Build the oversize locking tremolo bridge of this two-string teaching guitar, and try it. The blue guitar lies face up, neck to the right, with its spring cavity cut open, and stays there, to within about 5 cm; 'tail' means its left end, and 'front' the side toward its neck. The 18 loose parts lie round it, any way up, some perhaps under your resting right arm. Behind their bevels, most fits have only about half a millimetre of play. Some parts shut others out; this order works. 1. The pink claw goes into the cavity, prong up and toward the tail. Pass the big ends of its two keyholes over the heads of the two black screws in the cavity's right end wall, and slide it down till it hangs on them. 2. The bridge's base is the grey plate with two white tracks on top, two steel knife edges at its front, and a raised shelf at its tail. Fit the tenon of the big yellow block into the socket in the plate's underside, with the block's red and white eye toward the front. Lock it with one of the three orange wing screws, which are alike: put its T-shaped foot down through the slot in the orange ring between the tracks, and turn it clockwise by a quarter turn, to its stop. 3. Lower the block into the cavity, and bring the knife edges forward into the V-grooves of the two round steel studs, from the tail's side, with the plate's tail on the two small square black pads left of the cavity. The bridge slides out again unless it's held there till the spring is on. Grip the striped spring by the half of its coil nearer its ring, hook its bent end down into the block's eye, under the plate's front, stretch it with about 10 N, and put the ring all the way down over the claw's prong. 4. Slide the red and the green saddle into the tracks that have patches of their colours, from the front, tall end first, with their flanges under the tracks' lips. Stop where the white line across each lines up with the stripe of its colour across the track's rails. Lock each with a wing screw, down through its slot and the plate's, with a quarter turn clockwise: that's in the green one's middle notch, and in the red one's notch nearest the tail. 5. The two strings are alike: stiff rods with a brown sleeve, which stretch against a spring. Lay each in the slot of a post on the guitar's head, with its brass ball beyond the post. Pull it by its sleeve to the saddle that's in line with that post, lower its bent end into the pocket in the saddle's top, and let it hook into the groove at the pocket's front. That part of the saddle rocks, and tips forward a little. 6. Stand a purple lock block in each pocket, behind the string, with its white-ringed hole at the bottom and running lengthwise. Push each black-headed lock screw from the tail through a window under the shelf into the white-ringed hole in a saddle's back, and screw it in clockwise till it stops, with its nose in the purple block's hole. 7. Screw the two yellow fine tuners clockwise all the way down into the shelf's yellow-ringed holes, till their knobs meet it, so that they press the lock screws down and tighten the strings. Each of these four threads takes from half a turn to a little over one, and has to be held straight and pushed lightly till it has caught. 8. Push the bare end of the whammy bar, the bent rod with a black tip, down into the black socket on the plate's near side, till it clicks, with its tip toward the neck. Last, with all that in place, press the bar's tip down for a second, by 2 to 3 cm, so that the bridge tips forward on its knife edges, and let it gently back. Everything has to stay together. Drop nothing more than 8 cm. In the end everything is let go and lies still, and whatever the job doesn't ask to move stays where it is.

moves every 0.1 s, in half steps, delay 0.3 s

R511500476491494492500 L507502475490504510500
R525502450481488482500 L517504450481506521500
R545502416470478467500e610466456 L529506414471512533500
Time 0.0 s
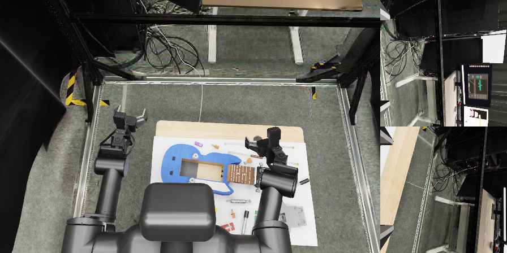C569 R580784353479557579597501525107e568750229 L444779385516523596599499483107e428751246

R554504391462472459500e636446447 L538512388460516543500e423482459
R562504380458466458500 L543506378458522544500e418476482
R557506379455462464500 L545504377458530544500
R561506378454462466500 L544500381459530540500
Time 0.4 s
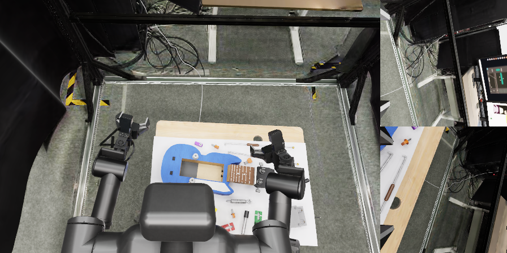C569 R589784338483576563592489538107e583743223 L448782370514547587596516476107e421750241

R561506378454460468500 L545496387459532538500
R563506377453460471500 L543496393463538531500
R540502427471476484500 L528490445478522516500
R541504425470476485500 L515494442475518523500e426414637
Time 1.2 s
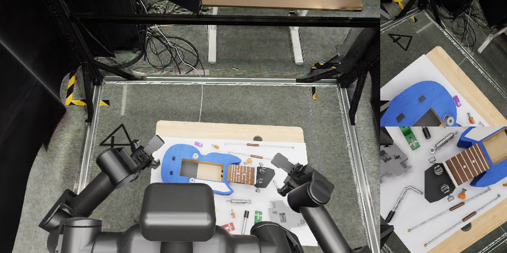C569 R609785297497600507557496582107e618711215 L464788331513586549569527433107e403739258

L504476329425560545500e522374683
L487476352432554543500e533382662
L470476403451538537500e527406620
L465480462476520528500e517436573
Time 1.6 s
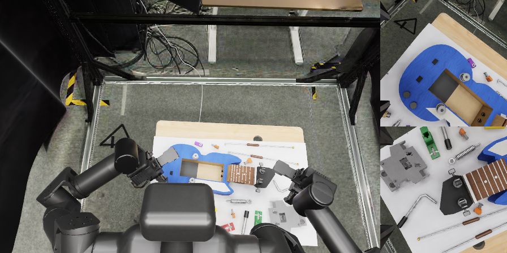C569 R611785292500600500552500585107e621706214 L475790310514596522548513413107e402729276

L479492510499506512500
L497498505
hold
hold
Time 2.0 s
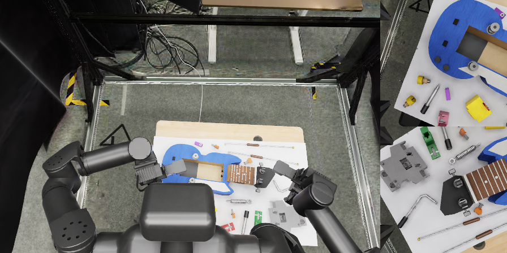C569 R611786292500600500552500585107e621706214 L471787297500600500532500405107e405718291

R475510491499494506500 L477506511502506492500
R449520481497488512500 L452512522501514484500
R411536465498482520500 L411512544504522472500
R387548455499478524500 L380518556504532460500e330358404
R376552447498476528500 L355518565507540450500e320344367
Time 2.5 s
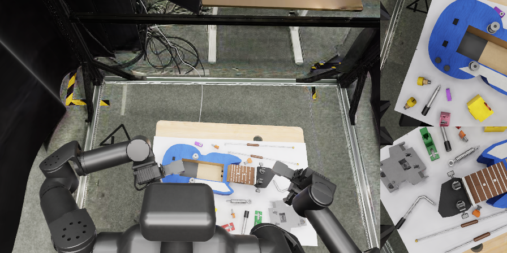C569 R608787291498600499550502587107e620706213 L470788298503600500529499404107e402716290

R425530468498486518500 L369504548505546458500e349364374
R427530468499488516500 L353498536505558456500e369384357
R447520480499490512500 L372494507503554468500e406414377
R425528470498486518495 L371504493503546478500e434442398
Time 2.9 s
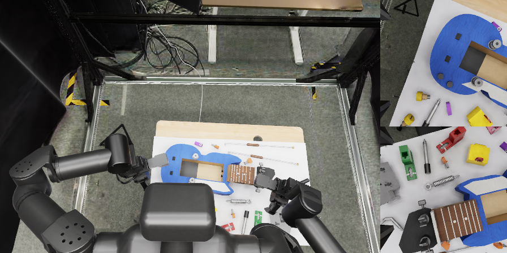C569 R587796282481598496535510593107e617709209 L457794310521598505527499404107e384703279

R399540466503480523495 L391514501502528482500e465470433
R378550451502478529482 L441512510500506492500
R378550451504478529485 L479508504
R379548454504478528485 L499502496
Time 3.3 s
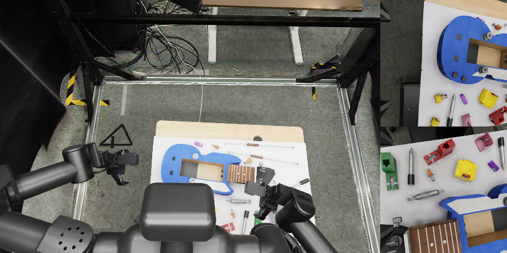C569 R571802276469595494522513597103e614713208 L438794313542591499497500400107e371692265

R377548453504480528493 L499502496
R376548457508480528500 L501502496
R379548456508480530500 L501502496
R379548456508480530500 L499502496
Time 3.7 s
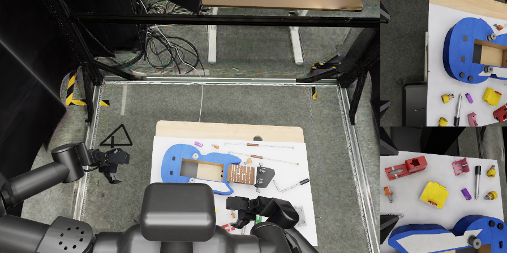C569 R546812266452587491503512599085e609720207 L435795314542591499498500400107e370691262

R378548457510482529500 L499502496
R401538466508486522500 L501502496
R427528476504490517500 L501502496
R462512494504496509500 L501502496
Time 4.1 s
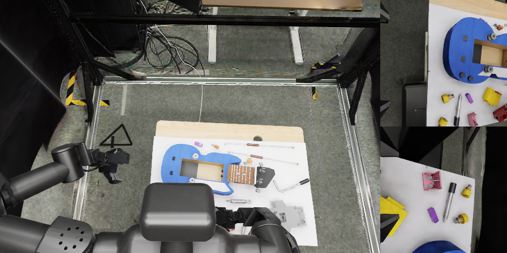C569 R521822256436576488487504599084e601729208 L435795314542591499498500400107e370691262

R487504501 L501502496
R497500505 L501502496
R495498505
R495498505
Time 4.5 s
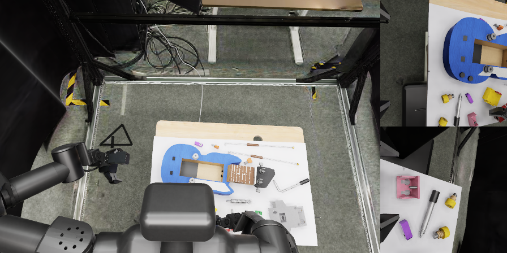C569 R512826252431571487482501598084e595734209 L435795314542591499498500400107e370691262

R495498503
R495498503
R495498503
R495498503
R495498503
R497498503
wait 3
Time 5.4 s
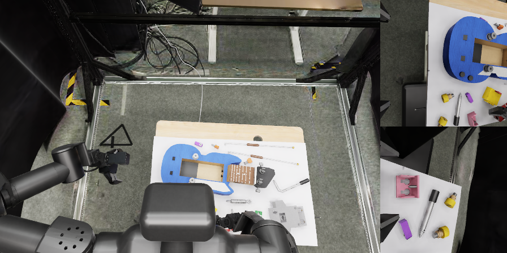C569 R512826252431571487482500598084e595734209 L435795314542591499498500400107e370691262

hold
R492514500500500500491
R484528497500498500491
R479534493500498500482
R480532496500500500486
R482526496500500500491
R486522497
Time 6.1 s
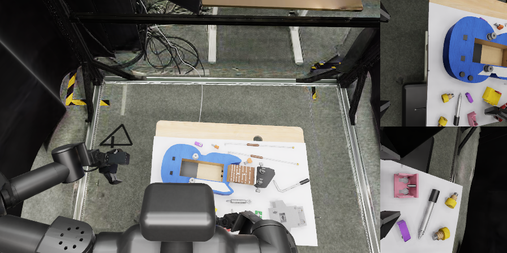C569 R509830252431571487482500598072e592737210 L435795314542591499498500400107e370691262

R492512498
R492510498
R491512496
R489512496
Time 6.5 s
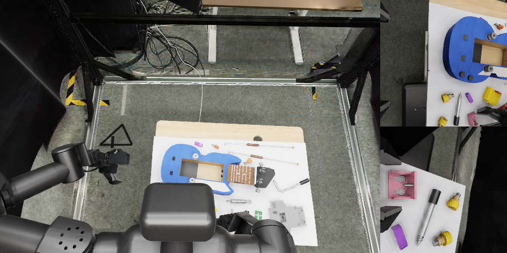C569 R507835252431571487482500598064e589739212 L435795314542591499498500400107e370691262

R491510496
R490510498
R493510496
R497506497500500500460
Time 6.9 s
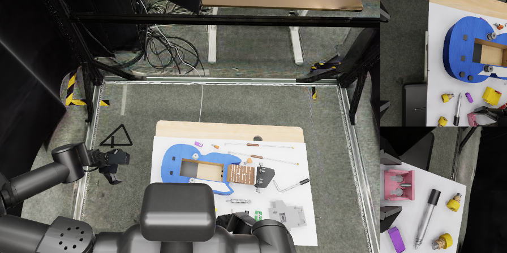C569 R505837252431571487482500598064e587740212 L435795314542591499498500400107e370691262

R498502498500500500460
R498500498498500500460
R500500498498498500460
R500500498500498500460
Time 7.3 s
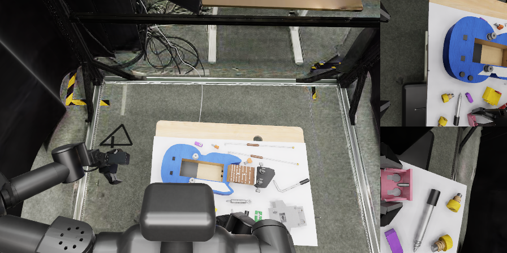C569 R504838251431571488482500598048e586741213 L435795314542591499498500400107e370691262

R500500498500500500460
R501502496
hold
hold
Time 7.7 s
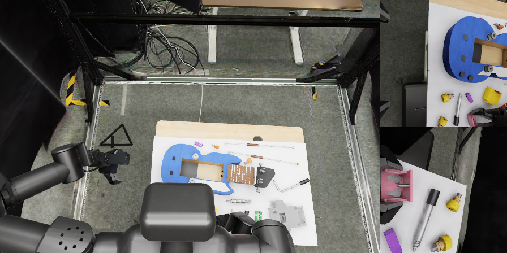C569 R503838252431571487482500598048e586741213 L435795314542591499498500400107e370691262

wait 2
R500482498
R500464498
R506456499527484498490
R513458497553470493490
R515462489562462489490
R511468486566458488490
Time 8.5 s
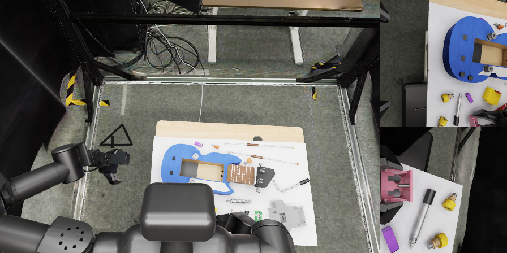C569 R504832252433573490477492597048e589738211 L435795314542591499498500400107e370691262

R511476488567454484490
R513484488566454479490
R510488490564456477490
R511490486561454474490
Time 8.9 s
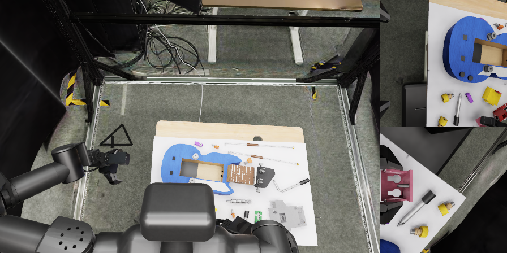C569 R507827252441580510447453570048e597732209 L435795314542591499498500400107e370691262

R509494488559454472490
R512498490560456468490
R511502488557456463490
R513506486555456461490
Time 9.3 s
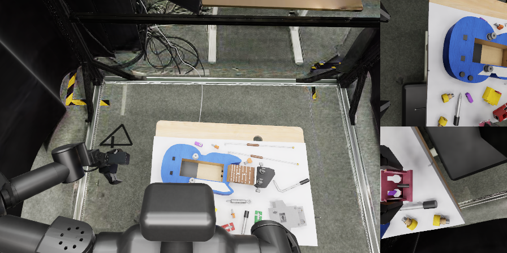C569 R510825252451581532420443520048e601729207 L435795314542591499498500400107e370691262

R512514492554458458490
R511522494553460454490
R507522497541468464490
R505522497528478473490
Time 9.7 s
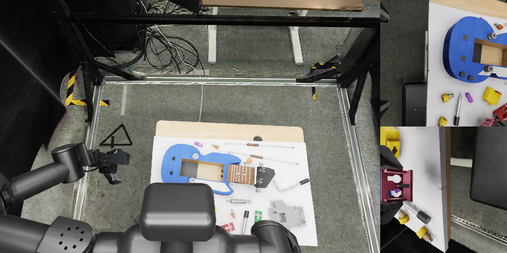C569 R513826251459577550409467476048e600729207 L435795314542591499498500400107e370691262

R504512501516490485490
R498504500
R499500504
R499500504
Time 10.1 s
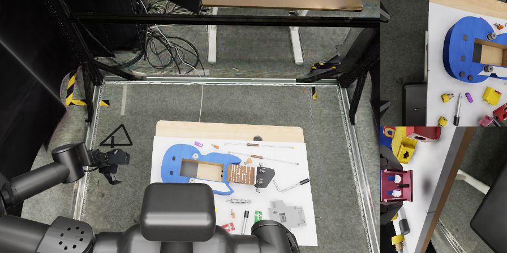C569 R515830250466570562412500452048e596732207 L435795314542591499498500400107e370691262

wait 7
R500508500
R500514500
R500514500
R500514500
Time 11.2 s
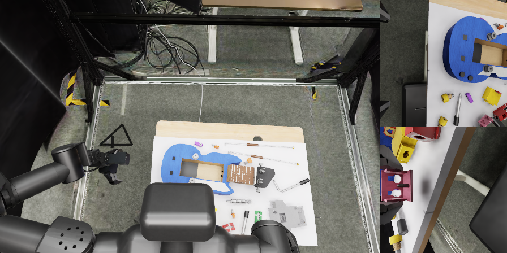C569 R514830250467570563412500452048e595733207 L435795314542591499498500400107e370691262

R500514500e497510516
R500514502e498510518
R499512504
R500506502
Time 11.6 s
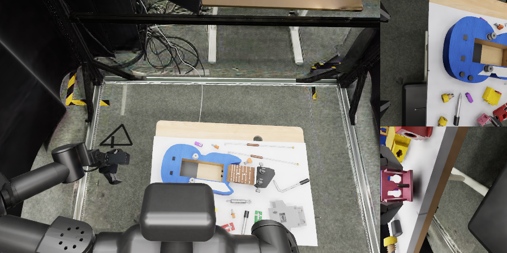C569 R514834250467571563412500453048e594734208 L435795314542591499498500400107e370691262

hold
hold
hold
R498504500
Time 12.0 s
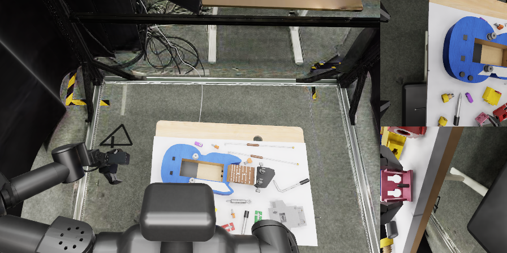C569 R515835250467570563412501452048e593735209 L435795314542591499498500400107e370691262

R500510500
R500508500
R500500500
hold
hold
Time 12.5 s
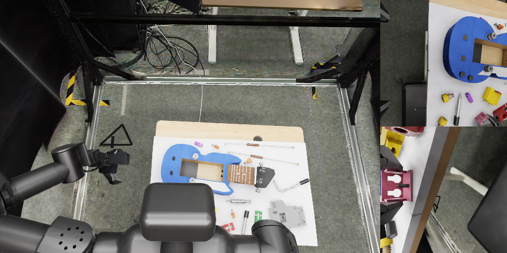C569 R514836250466570563412500453048e593736209 L435795314542591499498500400107e370691262

hold
hold
R502500500500500500514
R500500500500500500508
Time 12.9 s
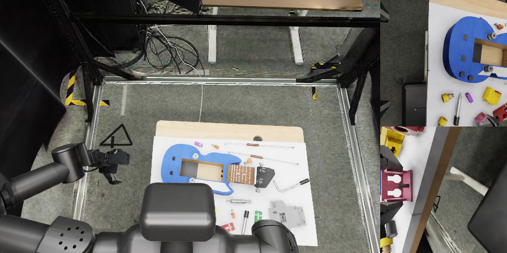C569 R514836250466570563412500453048e592736209 L435795314542591499498500400107e370691262

R500500500500500500506
hold
hold
hold
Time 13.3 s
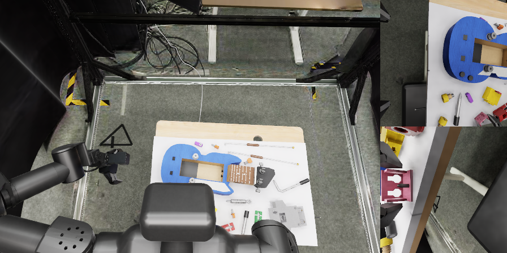C569 R514836250466570563412500452055e593736210 L435795314542591499498500400107e370691262

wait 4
R500500500480500490500
R502500498459500479500
R497486514458502479500
R497488514458502477500
R493490515460500477500
R492490519459500479500
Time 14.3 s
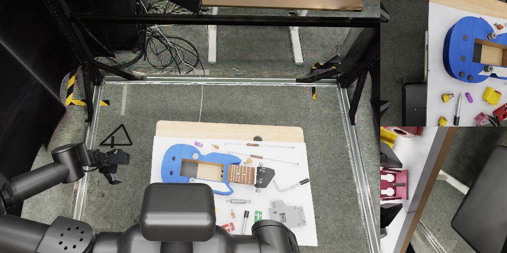C569 R516837247477588542412500453055e593737213 L435795314542591499498500400107e370691262

R494492519458502479500
R496494520458504477500
R494498519478502487500
R494500517
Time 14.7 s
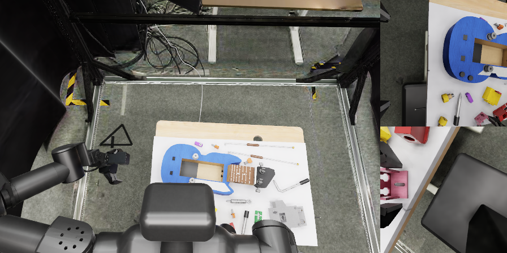C569 R516836246495599509412500452055e586743219 L435795314542591499498500400107e370691262

R502502500498500500460
R500502500498500500460
R500502502500500500460
R500502500500502500460
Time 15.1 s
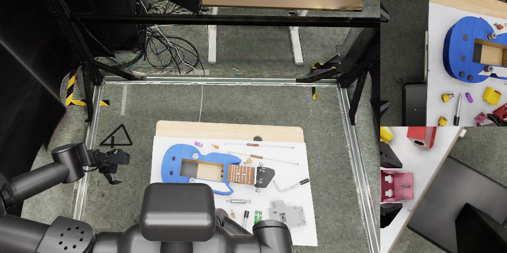C569 R515835249500600500412500453051e578747223 L435795314542591499498500400107e370691262

R500500500500502500460
hold
hold
hold
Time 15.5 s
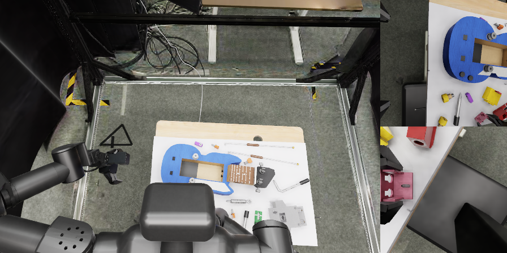C569 R515835249500600499412500453048e578747222 L435795314542591499498500400107e370691262

hold
R500484500
R500466500
R510446529500528500490
R522434558500554500490
R528440580502572500490
R531448584502580500490
R533456585500582500490
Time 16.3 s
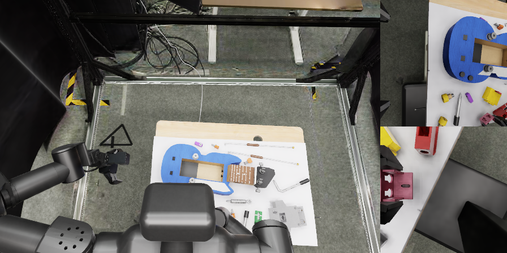C569 R517827253501600499406500466048e578746220 L435795314542591499498500400107e370691262

R533462587500582502490
R530468588502582502490e474506498
R532472589502580500490e475510511
R532482591500578500490
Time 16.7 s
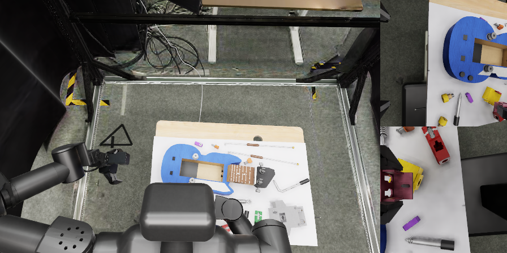C569 R524815273500600499405501530048e573746214 L435795314542591499498500400107e370691262

R527488594502580500490
R529494592502582500490e459516538
R527496592502582502490e468516553
R531510595502578500490
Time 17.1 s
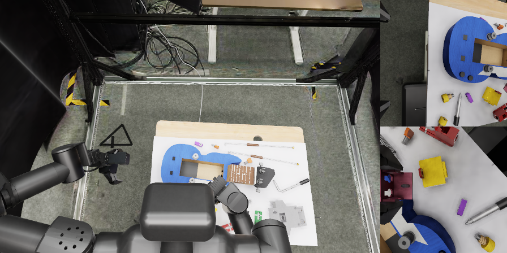C569 R531812291501600499439501579048e565748216 L435795314542591499498500400107e370691262

R527520596502578500490
R519528576502562502490e467508567
R512530560502544502490e497504561
R510540531500520498490
